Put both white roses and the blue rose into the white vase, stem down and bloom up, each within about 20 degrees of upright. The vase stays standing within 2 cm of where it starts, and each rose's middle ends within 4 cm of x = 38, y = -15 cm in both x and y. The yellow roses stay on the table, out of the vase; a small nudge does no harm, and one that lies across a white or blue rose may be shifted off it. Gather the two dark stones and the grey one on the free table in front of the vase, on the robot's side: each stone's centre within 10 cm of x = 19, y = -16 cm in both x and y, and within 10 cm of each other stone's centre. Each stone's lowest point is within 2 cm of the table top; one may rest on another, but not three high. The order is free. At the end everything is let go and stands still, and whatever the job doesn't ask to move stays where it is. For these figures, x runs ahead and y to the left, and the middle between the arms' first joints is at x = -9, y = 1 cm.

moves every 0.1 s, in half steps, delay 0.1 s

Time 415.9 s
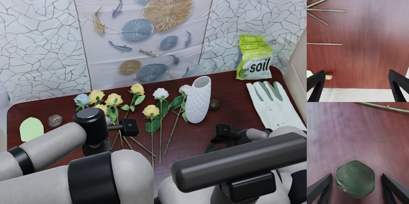C557 R552781389425567499500501600068e626698323 L468730363499600498526498403089e430642298

R499464502
R501442502
R509438505
R507466496
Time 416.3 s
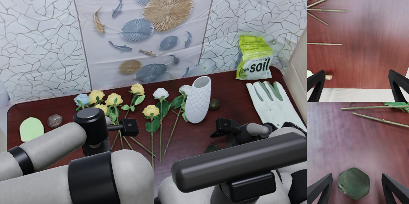C557 R551772390425566499499500600068e629694324 L468730363499600498526498403089e430642298

R506494493
R505504497
R504502499
hold
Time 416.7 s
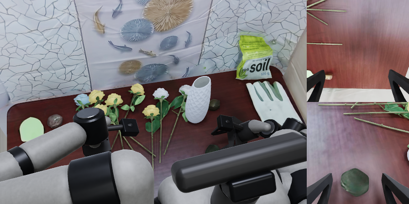C557 R551769389425567499498500600068e631691325 L468730363499600498526498403089e430642298

hold
hold
hold
hold
